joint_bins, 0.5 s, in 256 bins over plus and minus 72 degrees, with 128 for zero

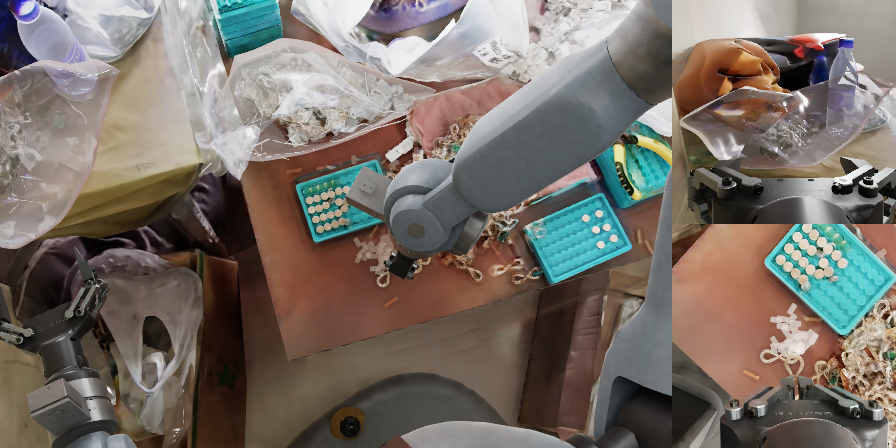R joints -126 -49 57 124 138 -23 36, 284 -202 53, -1 0 -100, 44 -90 0, 5. L joints 75 -79 -32 -116 -9 25 6, 536 212 153, 95 -14 -28, -15 -99 -1, 103. Camera 168 -2 1117, 20 -13 -97, -56 -83 0

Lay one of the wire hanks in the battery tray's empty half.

126 114 127 92 98 107 85 6 128 128 128 128 128 128 128 255
